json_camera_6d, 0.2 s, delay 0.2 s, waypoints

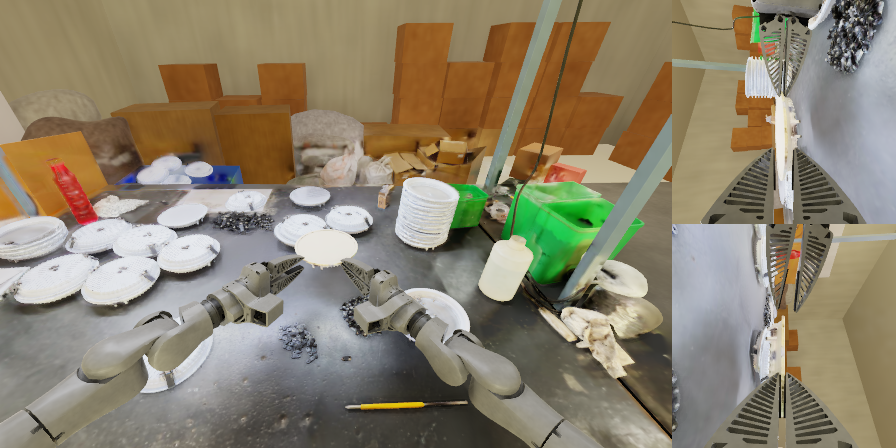R 27 106 733, -58 -41 70, 2 -87 -50, 4. L -100 105 716, 56 -27 78, -9 92 38, 23. Base. Camera 586, -1 -84 -54
{"right": {"position": [0.027, 0.106, 0.733], "rotation": [-0.817, 0.274, -0.507, 0.016, -0.868, -0.496], "gripper": 0.004}, "left": {"position": [-0.100, 0.105, 0.716], "rotation": [0.824, 0.281, -0.492, -0.087, 0.921, 0.380], "gripper": 0.023}, "base": [0.000, 0.000, 0.000]}

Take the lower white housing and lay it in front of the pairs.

{"right": {"position": [0.067, 0.109, 0.747], "rotation": [-0.849, 0.280, -0.448, -0.067, -0.898, -0.435], "gripper": 0.000}, "left": {"position": [-0.110, 0.132, 0.674], "rotation": [0.787, 0.103, -0.608, -0.003, 0.987, 0.162], "gripper": 0.024}, "base": [-0.001, 0.000, -0.001]}
